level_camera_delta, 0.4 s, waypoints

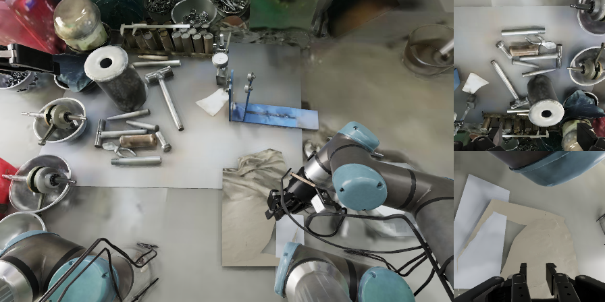R 112 681 94, -50 76 -41, -85 -53 5, 27. L -362 327 306, 1 86 51, -100 0 4, 88. Camera 756, -3 92 39, 100 3 0

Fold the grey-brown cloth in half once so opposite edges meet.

R529405558497500472501
